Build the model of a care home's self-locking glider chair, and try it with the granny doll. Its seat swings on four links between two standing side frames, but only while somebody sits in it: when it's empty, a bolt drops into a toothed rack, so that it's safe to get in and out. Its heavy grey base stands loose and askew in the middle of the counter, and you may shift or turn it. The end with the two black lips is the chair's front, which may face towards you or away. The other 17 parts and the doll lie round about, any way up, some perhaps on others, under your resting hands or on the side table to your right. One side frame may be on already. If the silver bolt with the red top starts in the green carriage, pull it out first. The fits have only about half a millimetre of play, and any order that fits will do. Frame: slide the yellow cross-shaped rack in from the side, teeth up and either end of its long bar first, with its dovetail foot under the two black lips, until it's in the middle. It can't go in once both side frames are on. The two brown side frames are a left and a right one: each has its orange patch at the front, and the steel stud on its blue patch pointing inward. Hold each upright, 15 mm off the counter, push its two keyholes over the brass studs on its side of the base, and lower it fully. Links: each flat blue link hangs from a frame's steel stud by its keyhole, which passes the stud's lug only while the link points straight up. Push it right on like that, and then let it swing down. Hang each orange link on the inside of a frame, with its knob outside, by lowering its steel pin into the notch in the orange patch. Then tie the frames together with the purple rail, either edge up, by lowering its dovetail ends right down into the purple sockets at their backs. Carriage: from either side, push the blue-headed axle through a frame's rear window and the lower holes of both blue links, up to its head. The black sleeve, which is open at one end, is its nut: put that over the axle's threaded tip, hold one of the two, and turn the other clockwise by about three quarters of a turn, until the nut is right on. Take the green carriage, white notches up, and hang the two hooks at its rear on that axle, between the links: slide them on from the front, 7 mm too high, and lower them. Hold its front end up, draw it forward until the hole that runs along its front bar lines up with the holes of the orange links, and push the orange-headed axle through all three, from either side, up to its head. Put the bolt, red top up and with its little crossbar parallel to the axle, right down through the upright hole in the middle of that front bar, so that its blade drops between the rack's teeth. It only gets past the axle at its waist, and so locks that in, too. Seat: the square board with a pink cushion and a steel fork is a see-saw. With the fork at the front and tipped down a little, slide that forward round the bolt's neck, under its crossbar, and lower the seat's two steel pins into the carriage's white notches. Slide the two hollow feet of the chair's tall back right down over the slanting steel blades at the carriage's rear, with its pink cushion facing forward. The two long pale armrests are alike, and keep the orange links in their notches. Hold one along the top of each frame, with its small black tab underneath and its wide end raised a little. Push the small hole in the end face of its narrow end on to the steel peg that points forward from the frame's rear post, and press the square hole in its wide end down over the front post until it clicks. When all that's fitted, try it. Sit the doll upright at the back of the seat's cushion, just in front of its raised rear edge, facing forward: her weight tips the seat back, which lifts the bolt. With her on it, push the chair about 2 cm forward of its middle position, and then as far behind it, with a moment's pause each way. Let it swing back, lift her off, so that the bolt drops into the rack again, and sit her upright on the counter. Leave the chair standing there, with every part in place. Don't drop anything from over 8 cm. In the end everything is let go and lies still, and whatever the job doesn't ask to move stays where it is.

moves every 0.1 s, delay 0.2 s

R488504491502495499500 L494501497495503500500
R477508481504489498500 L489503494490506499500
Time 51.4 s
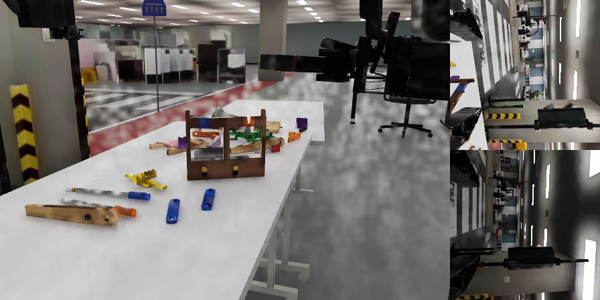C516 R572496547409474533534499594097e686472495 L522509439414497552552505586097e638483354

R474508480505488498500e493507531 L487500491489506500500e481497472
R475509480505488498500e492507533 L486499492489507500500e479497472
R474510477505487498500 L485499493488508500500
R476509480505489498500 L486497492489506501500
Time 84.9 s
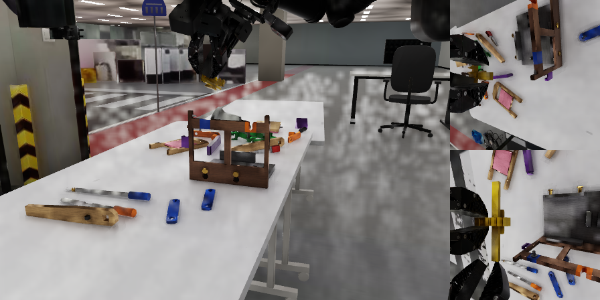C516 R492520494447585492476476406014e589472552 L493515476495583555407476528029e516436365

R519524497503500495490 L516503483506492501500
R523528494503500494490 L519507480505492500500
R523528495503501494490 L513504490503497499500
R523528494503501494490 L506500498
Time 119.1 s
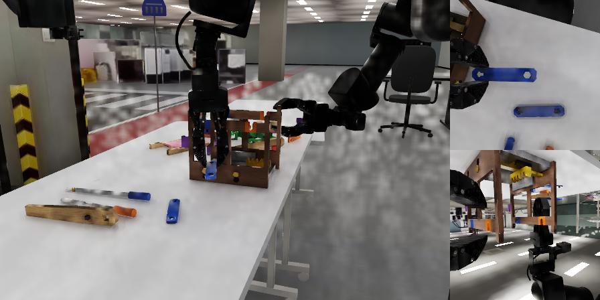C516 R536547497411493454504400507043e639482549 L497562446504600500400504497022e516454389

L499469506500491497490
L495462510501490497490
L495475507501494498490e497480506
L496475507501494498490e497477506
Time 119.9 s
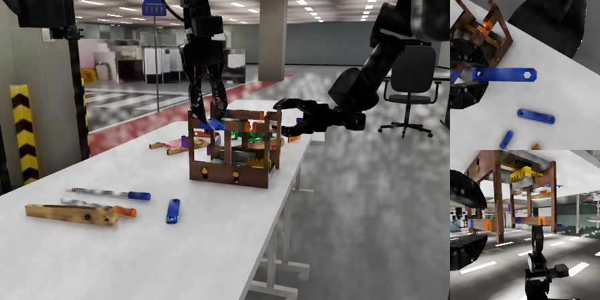C516 R536547497411493454504400507043e639482549 L496539450514599502404514474022e514442392

L499469507500490496490e500472509
L489463506500489499490
L493478503500493499490
L495479506500490497490
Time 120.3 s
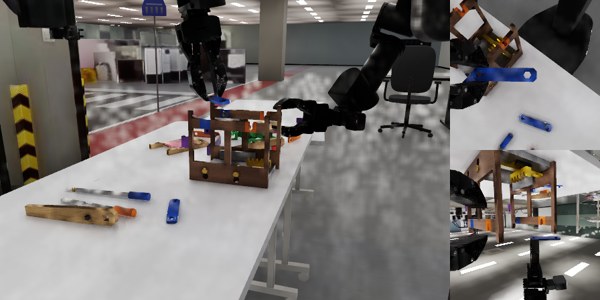C516 R536547497411493454504400507043e639482549 L496527453518598505409519463022e514434395

L499472511500485494490e504479517
L494473512501482494490e505478518
L488481507499482496490
L490489507499482494490
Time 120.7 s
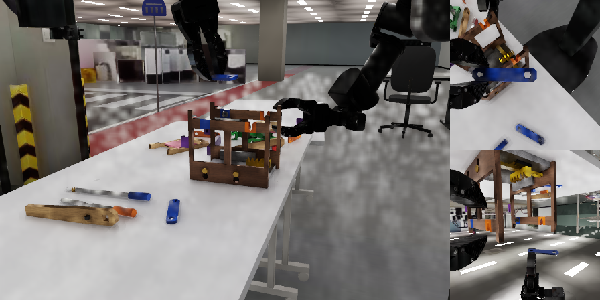C516 R536547497411493454504400507043e639482549 L497517457526596510419527448022e515429399

L493492509499482494490
L493496509499481494490
L491500506499482494490
L491502505498482494490e503506511
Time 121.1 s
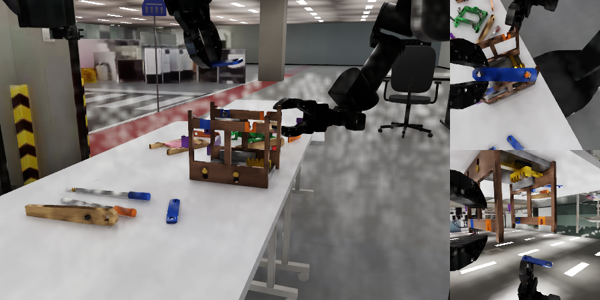C516 R536547497411493454504400507043e639482549 L496511462532593518438535430022e516427406

L493504505498482494490e501505504
L490506501496483496490e497500492
L492505500497483495490
L496504503498483494490
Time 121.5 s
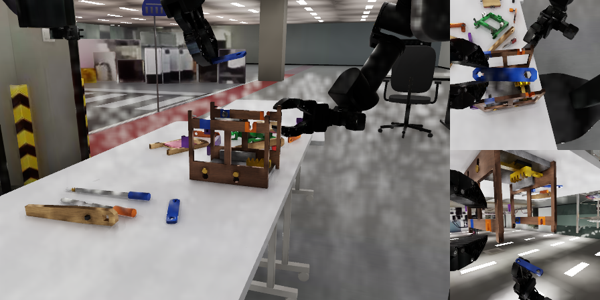C516 R536547497411493454504400507043e639482549 L495510468537589528463541417022e517430410

L497503505498483493490
R507488503504503499485 L498502504499486494490e495495480
R515476506509505498485 L499503503499488495490e495496478
R521470505509505498489 L502498510502488494490
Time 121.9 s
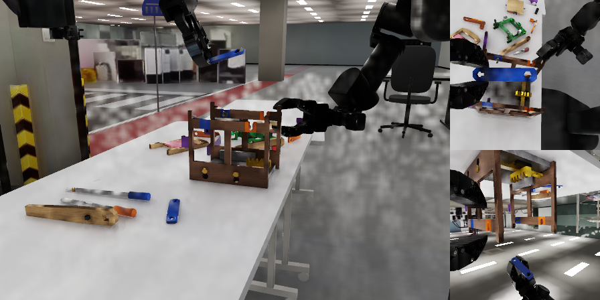C516 R536546497411494455504400505042e640481550 L493511470537586535489541410022e516427404

R514480500505502499500 L503498507501494497490
R512480499506502499500 L500500504500493497490
R513473504510505499500 L498502507500489495490e498500487
R516470503509505498500 L499504505499489495490e498501484
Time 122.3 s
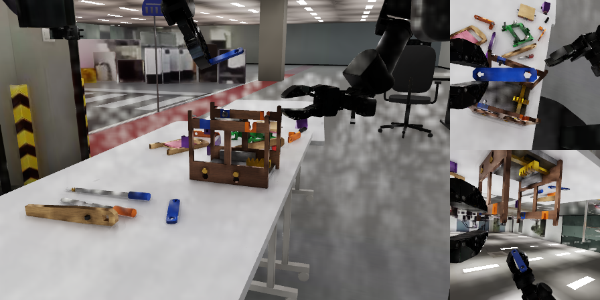C516 R542537500408501461502400493030e645470556 L493511473537583541504542410022e515425398

R499476495509505498500 L501503510501488495490
R481480490510505498500 L502504511501488494490
R477481490508505499500 L501504507500490495490
R473485490509505499500 L499507506500489495490
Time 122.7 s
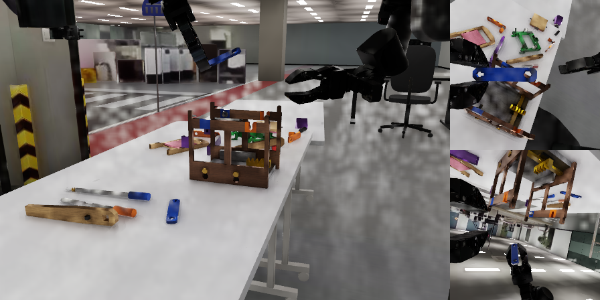C516 R543527501405509469498403477029e646461560 L492513476535581547523541412022e514425393

R469489489511506499500 L499508508500487495490e499503487
R473489491509506500500 L499508505500489496490e499504487
R472491491510506499500 L502508509501488494490
R468493490513507498500 L501512511500485493490
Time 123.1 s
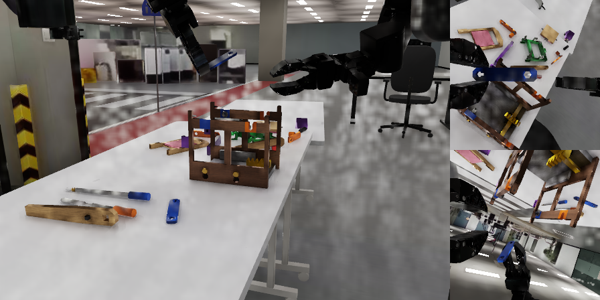C516 R532522497404516479493408462029e646468556 L491516479532579553541539417022e514425390

R478493493508505500500e498526482 L501510506500491495490
R481495494507504500500e497524482 L501510504500492496490e499507494
R478498496510506498500 L498511506500488496490
R476494494509506499500 L501510508500489495490
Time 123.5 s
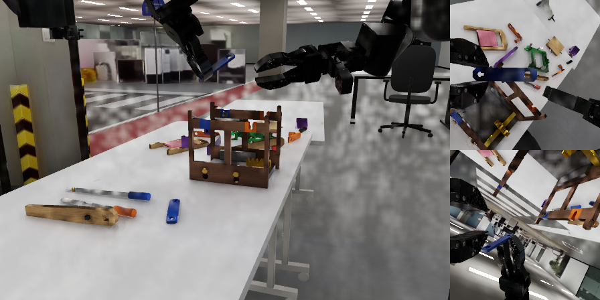C516 R522519493403520489488414450029e644480550 L491519482528576558557536426022e514426388

R486495496505503500500 L503506505500495497490
R489497497504502500500 L501505503500496498490
R488500497506502499500 L500505504500495498490
R488498496505502499500 L501506504500495498490
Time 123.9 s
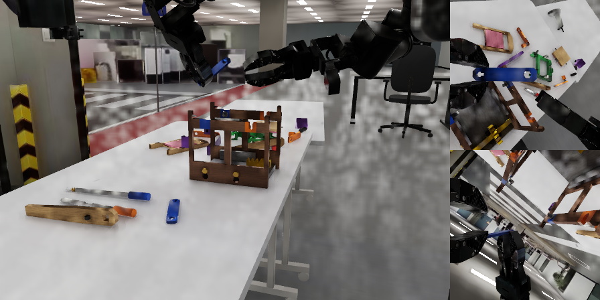C516 R515518492403522498483420442029e641487544 L490523484525575562568533434022e513428386

R491499497504502499500 L501505504500496498490e499507495
R492499496503501500500 L501504503500496498490e499507495
R492500496503501500500 L500502503501496498490
R493499497504502499500 L500502503501497498490
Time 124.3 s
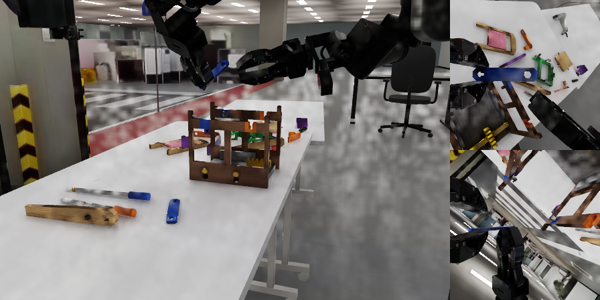C516 R511517491403523503480424438029e638491541 L490525485522574563573531438022e513429386

R493499497504502499500 L500504502500497499490
R494499497 L499503502500497499490
R497501498
hold
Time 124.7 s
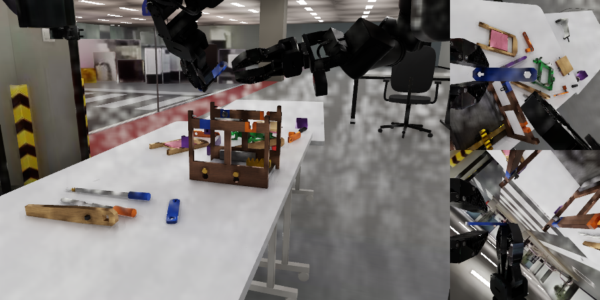C516 R509517490403524506478427435029e636494538 L490526486521573565576529442022e513430385

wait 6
R491502501
R483504502
R481503503499499501500
R487501503
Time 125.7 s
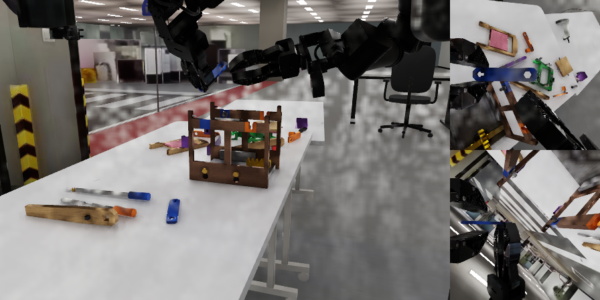C516 R506518490403524506478428434029e634495537 L490526487521573565577529443022e513430385

R490501503
R491501501
R491501502
R493500502
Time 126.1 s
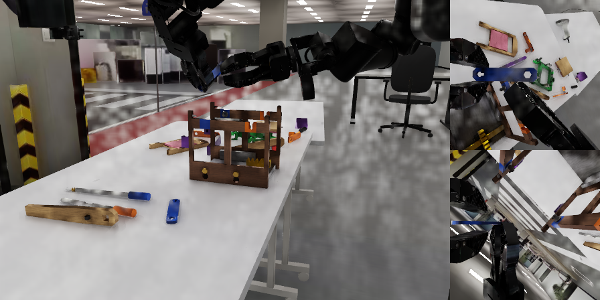C516 R501519490403524505479427435029e631496536 L490526487521573565577529443022e513430385

R493500502
R493500501
R492501501
R493501502
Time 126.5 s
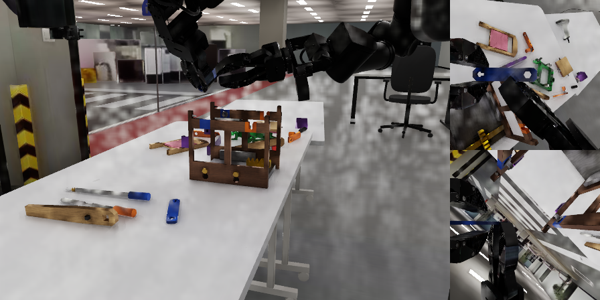C516 R498520490403524505479427435029e629497536 L490526487521573565577529443022e513430385

R496499502500500500471
R498499501500500500471
R499499501500500500481
R500500502
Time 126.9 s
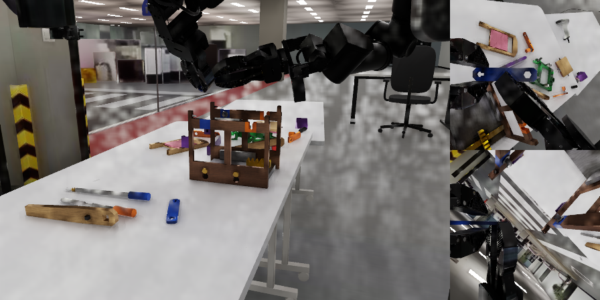C516 R496520490403524505479427435013e627497535 L490526487521573565577529443022e513430385

R500500502500501500495
R500500502499501500495
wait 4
L501500499500500500516
L501500499500500500516
L501501499500500500514
R500501498 L500501500500500500506
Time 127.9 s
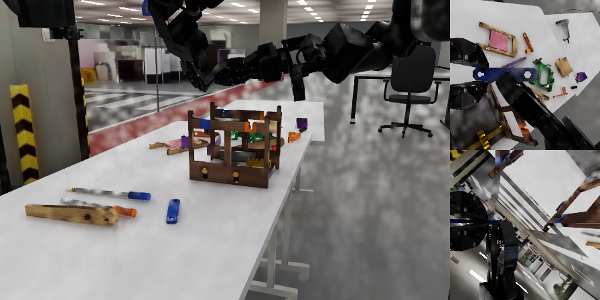C516 R496520491403524505479427435006e627497535 L490526487521573565577529443027e513430385

R500501498
hold
hold
hold
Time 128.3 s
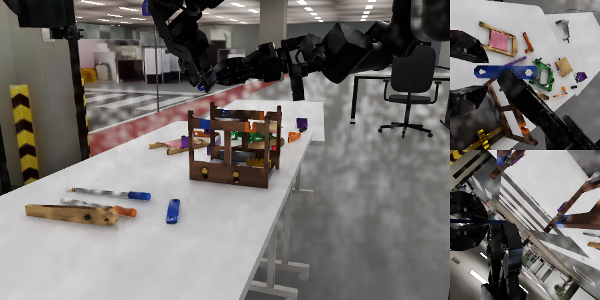C516 R496520491403524506478427435006e627497535 L490526487521573565577529443037e513430385

L498492493
L495485486
L492477481
L493474478
L495480484
R502501500506498494496 L499491494
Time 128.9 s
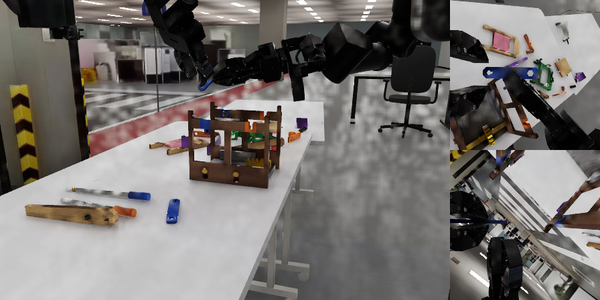C516 R496520491403524506478427435006e627497535 L488520480521573565577529443037e514426380

R503502500511497489496 L502498500
R502496502513496489496
R502497501513496489496
R502497501513496489496
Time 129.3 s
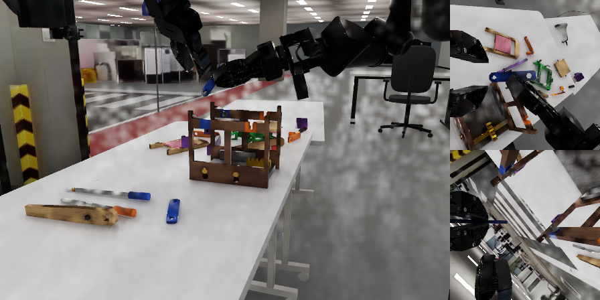C516 R497522491406535506472437427006e625495539 L487516478521573565577529443037e514423376

R502497500512496489496
R501496501513496489496
R501497501513496489496
R501496501512496489496
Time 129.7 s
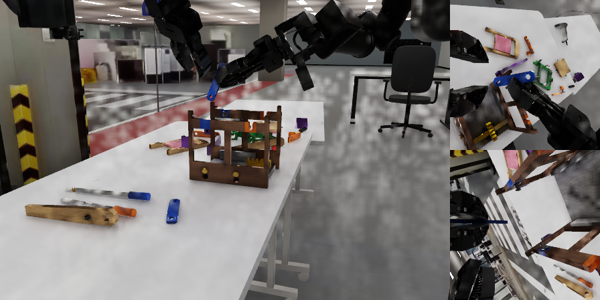C516 R499524491414550509467458416006e618491544 L487516478521573565577529443037e514423376

R501497500512496489496
R500496500513496489496
R500498501513496488496
R499505503511496490496e479501492
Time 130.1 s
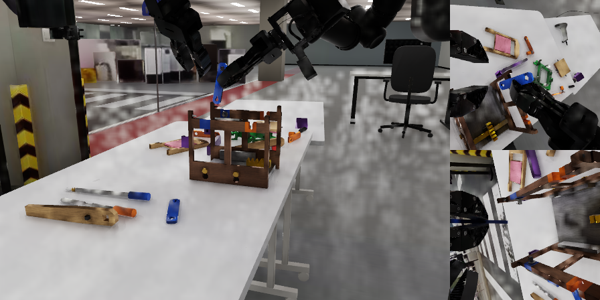C516 R501525492424564515466481408006e608489545 L487516478521573565577529443037e514423376

R500512504509497493496e487503492
R501510504505499496496
R500509503
R500510503
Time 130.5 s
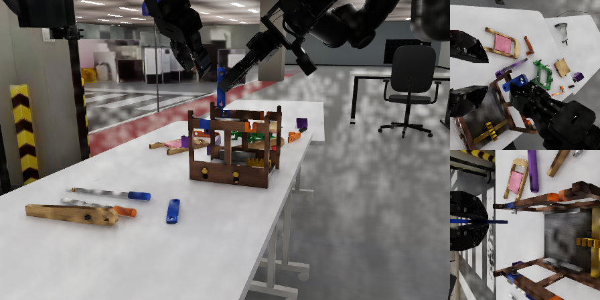C516 R502528492432571521470499405006e600489543 L487516478521573565577529443037e514423376

R501511503
R501510503
R501508503
R501508503
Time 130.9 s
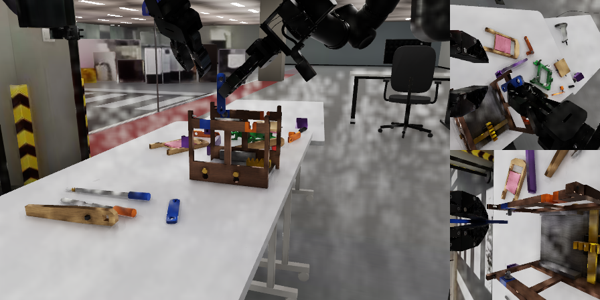C516 R502531493433571521470500405006e601489542 L487516478521573565577529443037e514423376

R501508503
R501508503
R501505502
R500502502
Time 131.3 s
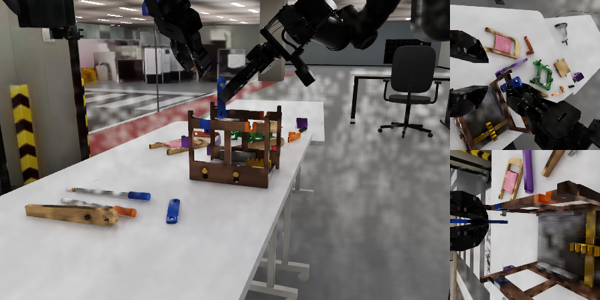C516 R502534493433571521470500405006e602489542 L487516478521573565577529443037e514423376

hold
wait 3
R501500503500502500496
R502499504
R503499505
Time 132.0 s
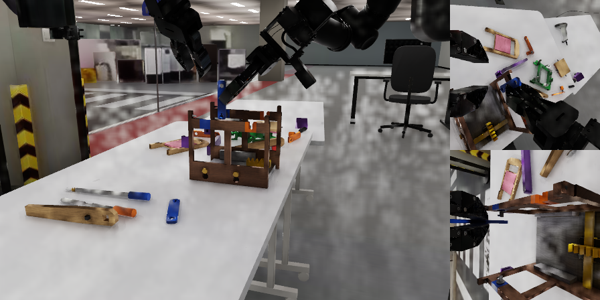C516 R502535494433571522470500405006e602489543 L487516478521573565577529443037e514423376

R502499507
R502499507
R503499508
R503499509
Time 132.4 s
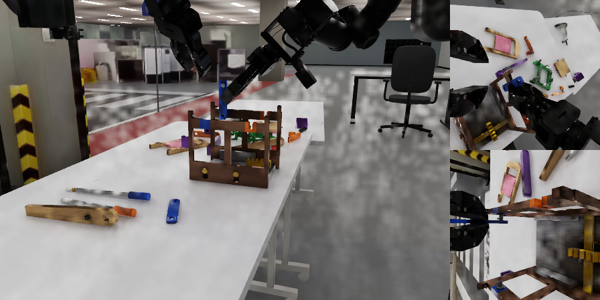C516 R503536496433571522469500405006e604489544 L487516478521573565577529443037e514423376

R503500510
R502501505
R500500500
R500500500
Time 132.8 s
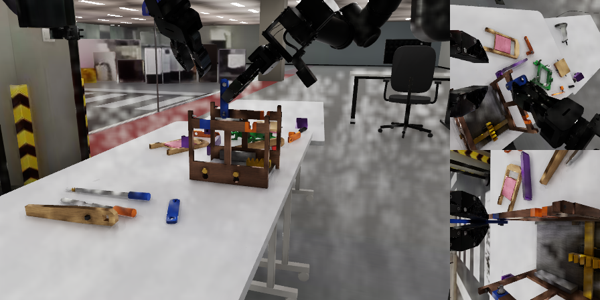C516 R504535498433571522469500405006e605488545 L487516478521573565577529443037e514423376

hold
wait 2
R498500502498500494496
R496500503496500488496
R494500504495500486496
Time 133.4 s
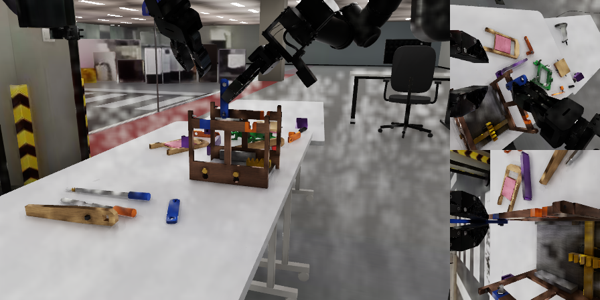C516 R504535498434572522469500405006e604487545 L487516478521573565577529443037e514423376

R493501504496500485496
R493501504496500485496
R493501504496500485496
R494502504496500485496
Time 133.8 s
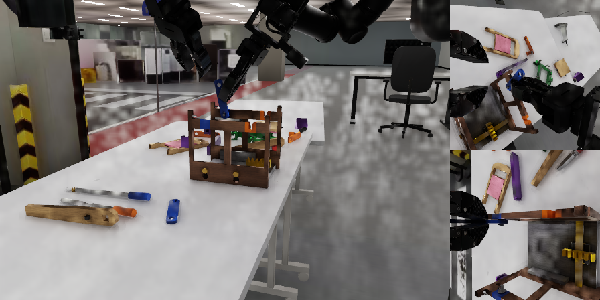C516 R502535499451586516469500405006e594484544 L487516478521573565577529443037e514423376

R494502504496500485496
R494503504496500485496
R494503503496500486496
R494504503496500485496
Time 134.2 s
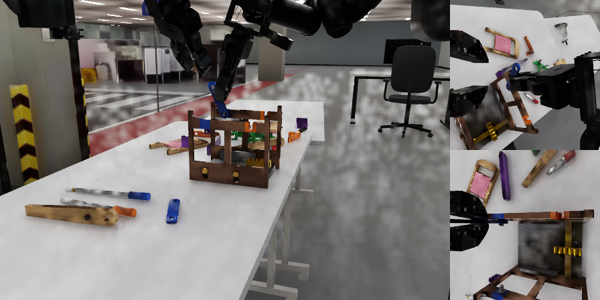C516 R500536500471595509469500405006e583479542 L487516478521573565577529443037e514423376

R494504504496500485496e469475491
R496502503498500492496e481481497
R499501504
hold
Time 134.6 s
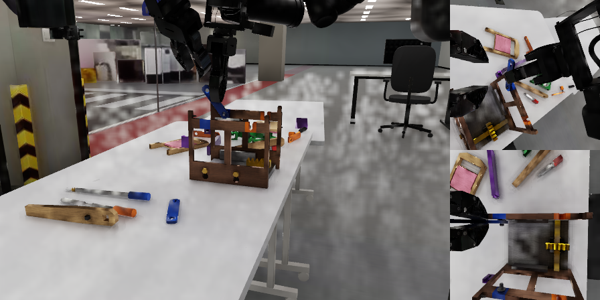C516 R498537500490600502469499405006e572473538 L487516478521573565577529443037e514423376

hold
hold
R501501501500500499522
R500501501500500499522
R500500500500500500517
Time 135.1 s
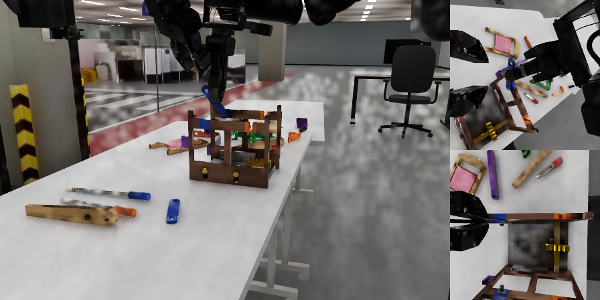C516 R498537501491600502469500405007e571471538 L487516478521573565577529443037e514423376

R499499499500500501507
hold
hold
hold
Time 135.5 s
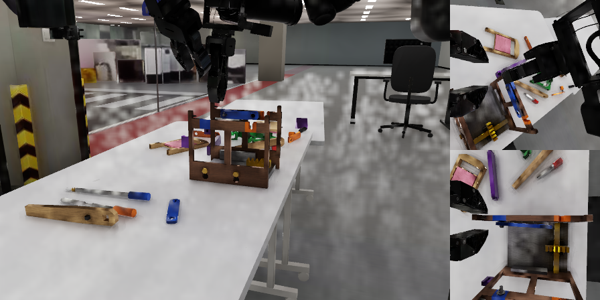C516 R498537501491600503469500405026e571471538 L487516478521573565577529443037e514423376

hold
R501492500 L498511490495495500510
R502483500 L495523479490490499510
R500485499 L498520482491493499507
